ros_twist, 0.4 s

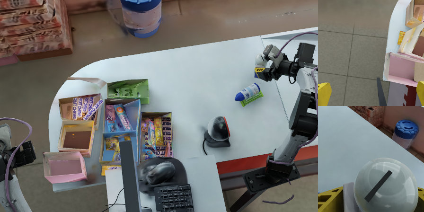R 407 -504 138, 68 51 -52, 64 -76 10, 64. L 273 450 309, 48 2 -88, 0 -100 -2, 94. Camera -209 122 1504, 38 -12 -92, -31 -95 0

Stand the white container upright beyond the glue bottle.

right_twist: {linear: {x: -0.002, y: -0.027, z: -0.114}, angular: {x: 0.17, y: 0.07, z: -0.06}}
right_gripper: {position: 0.023}
left_twist: {linear: {x: 0.000, y: 0.000, z: 0.000}, angular: {x: 0.00, y: 0.00, z: 0.00}}
left_gripper: {position: 0.094}
